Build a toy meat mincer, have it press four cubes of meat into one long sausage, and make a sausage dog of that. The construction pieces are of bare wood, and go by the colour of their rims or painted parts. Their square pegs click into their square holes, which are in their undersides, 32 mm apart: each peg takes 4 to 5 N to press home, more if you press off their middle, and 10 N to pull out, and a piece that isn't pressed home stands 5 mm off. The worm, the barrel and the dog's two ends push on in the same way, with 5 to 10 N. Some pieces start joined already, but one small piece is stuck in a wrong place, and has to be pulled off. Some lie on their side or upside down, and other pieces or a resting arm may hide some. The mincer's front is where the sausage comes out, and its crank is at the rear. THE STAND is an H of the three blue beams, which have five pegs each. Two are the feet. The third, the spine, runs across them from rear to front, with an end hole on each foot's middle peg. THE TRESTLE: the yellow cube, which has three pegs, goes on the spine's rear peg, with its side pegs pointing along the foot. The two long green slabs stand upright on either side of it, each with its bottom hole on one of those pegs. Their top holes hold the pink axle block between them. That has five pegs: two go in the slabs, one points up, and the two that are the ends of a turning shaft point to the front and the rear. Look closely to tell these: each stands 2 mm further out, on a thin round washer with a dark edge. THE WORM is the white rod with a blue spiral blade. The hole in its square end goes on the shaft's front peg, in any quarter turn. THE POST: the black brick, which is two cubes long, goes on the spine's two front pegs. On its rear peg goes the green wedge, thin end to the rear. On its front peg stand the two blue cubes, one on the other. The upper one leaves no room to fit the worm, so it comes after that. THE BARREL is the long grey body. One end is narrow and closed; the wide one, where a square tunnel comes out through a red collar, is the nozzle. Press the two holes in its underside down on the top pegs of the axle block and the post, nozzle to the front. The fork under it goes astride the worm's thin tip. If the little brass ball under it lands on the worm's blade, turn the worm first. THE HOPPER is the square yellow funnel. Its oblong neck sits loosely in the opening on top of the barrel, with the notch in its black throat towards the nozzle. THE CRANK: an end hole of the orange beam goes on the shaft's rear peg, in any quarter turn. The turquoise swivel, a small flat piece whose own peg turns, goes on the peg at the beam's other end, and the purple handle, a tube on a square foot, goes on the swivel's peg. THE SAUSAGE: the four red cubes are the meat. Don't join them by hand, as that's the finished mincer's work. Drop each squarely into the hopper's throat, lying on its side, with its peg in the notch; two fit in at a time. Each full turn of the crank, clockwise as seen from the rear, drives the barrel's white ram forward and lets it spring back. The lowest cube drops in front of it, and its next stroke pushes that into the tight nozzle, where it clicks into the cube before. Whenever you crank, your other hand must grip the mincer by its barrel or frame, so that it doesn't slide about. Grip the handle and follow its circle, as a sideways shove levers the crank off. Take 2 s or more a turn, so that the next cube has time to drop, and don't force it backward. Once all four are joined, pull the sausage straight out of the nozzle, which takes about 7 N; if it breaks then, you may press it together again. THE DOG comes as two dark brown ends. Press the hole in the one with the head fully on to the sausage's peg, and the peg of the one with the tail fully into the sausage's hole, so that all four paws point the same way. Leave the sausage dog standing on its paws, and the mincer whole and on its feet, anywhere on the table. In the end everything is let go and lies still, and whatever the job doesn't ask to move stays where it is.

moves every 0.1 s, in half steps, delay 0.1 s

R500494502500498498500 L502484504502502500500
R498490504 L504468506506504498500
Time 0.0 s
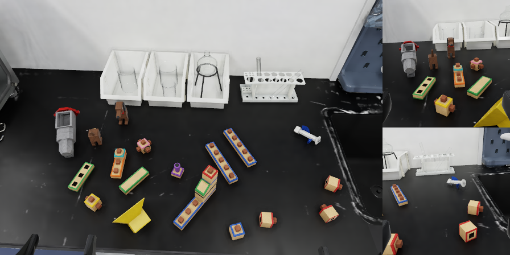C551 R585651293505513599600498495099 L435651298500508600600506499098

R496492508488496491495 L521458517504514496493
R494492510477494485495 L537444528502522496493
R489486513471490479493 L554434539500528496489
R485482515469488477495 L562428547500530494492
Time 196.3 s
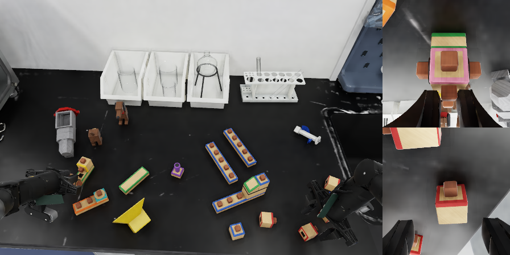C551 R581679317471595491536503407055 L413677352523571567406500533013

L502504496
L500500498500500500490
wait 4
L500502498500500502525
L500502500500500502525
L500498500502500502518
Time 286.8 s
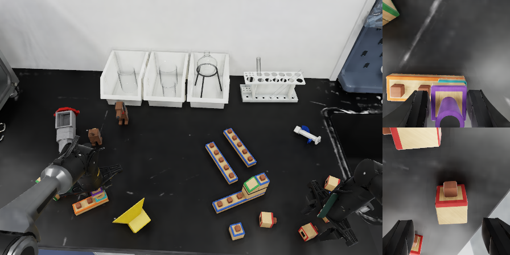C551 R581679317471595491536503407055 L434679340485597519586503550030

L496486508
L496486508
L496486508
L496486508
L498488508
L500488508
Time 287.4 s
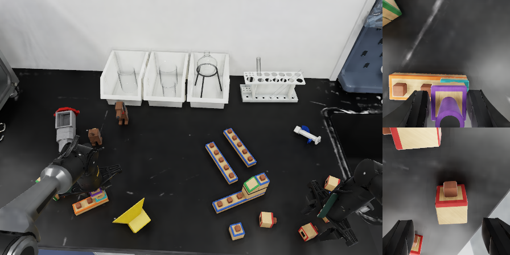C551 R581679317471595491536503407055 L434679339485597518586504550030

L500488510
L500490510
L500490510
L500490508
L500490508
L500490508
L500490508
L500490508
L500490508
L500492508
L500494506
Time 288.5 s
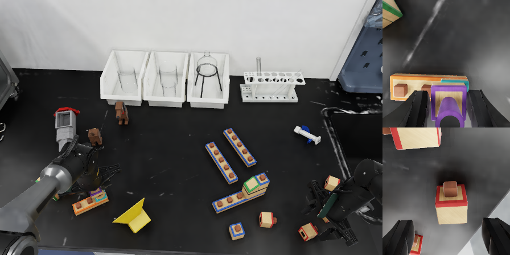C551 R581679317471595491536503407055 L434678340484597519586504550030

L502494504
L502496504
L502496504
L500496502
L500496502
L500496504
L502496504
L502496502
L502496502
L502496502
L504496502504500498490
L508498502506502498490
L510500500508502498490
L512504495508502496490
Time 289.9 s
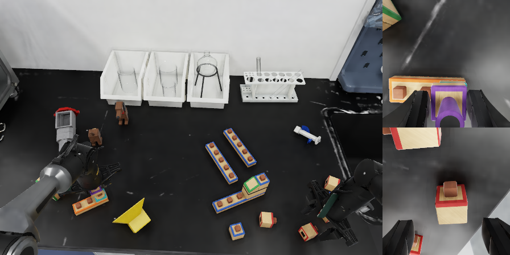C551 R581679317471595491536503407055 L434678341485597521587503550030

L510510496506500496490
L508512496
L508510498
L506508496
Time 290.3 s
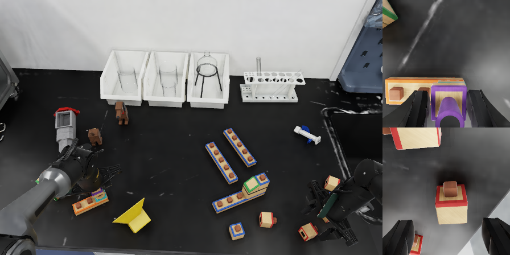C551 R581679317471595491536503407055 L434679340486596523587501549030

L506506496
L506506496
L506506496
L506506496
L506506496
L506506496
L506506496
L506506496
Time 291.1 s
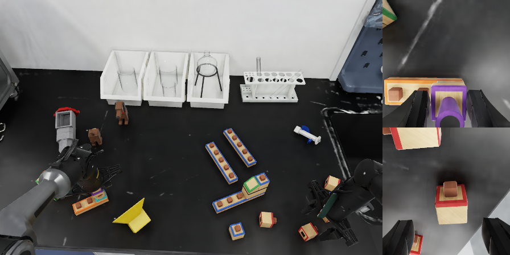C551 R581679317471595491536503407055 L434679340486596524587500550030

L504506496
L504506496
L504506496
L504506496
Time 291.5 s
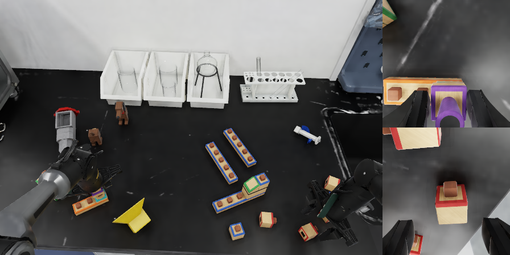C551 R581679317471595491536503407055 L435679341486596525587500550030

L504506496
L504506496
L504504496
L502504496
L502504496
L500504496
L500504496
L500504496
L500504496
L500504496
L500504498
L500504498
L500504498
L500506496496500500490
L500506494
L502506494494500500490
L502506492
L504506490
L505508488
L505508488
L505508486
L501508488
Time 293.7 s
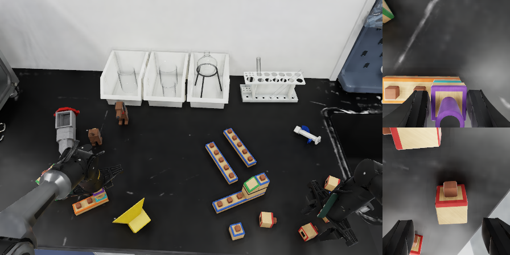C551 R581679317471595491536503407055 L436679340487596525587500549030

L500510490494498500490
L498510490494498502490
L498510490
L500510490
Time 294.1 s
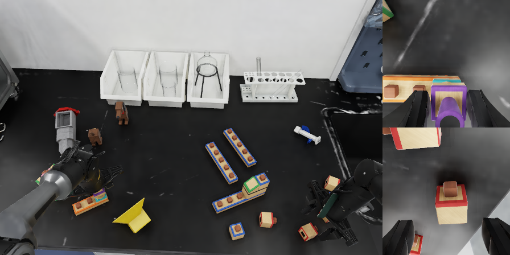C551 R581679317471595491536503407055 L436679340486596525587499550030

L500510490494500500490
L500510490494500500490
L500510490494500500490
L498510490494500500490
L498510490494500500490
L498510490494500502490
L498510490494500502490
L498510490494500500490
L500510490494500500490
L500510490494500500490
L498508492
L498506494
L498504494
L496504494
L493504488
L493504484
L497504486
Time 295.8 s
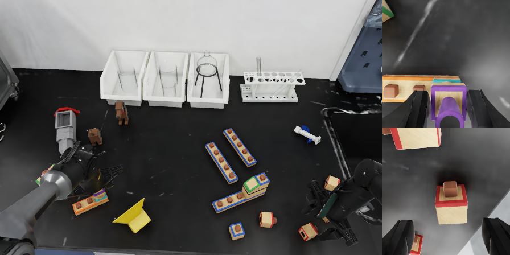C551 R581679317471595491536503407055 L436679340486596525587500550030

L501506486494498502490
L504506492
L506504498
L506504502496502500490
